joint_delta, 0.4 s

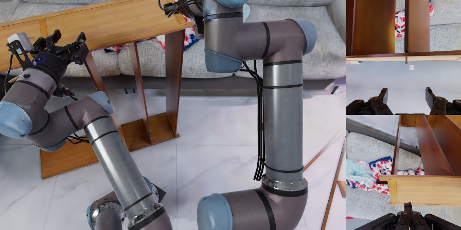R joints 129 -69 31 -100 -79 -9, 441 357 1068, 45 62 -64, -81 59 0, 0. L joints 154 -121 111 -165 -131 4, 204 572 1039, 92 38 -6, -38 92 0, 69. Camera -77 60 1479, 43 24 -87, 53 -85 2

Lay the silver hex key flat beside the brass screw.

R500501499501500500500 L507531434600515577501
